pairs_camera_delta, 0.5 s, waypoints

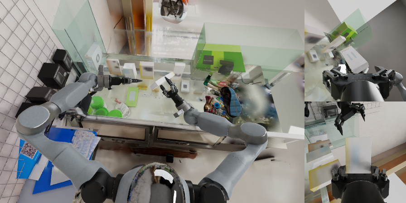R 65 -133 1002, -61 -79 2, 46 -38 -80, 72. L -70 -125 944, 97 -5 26, 26 11 -96, 101. Camera 1038, 1 -44 -90

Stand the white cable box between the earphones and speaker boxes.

R: position x=-1 y=-39 z=+43 rotation rx=-14.1 ry=-15.4 rz=+16.2 grip=-40 | L: position x=-29 y=-6 z=-1 rotation rx=+2.7 ry=-4.9 rz=+0.1 grip=+1
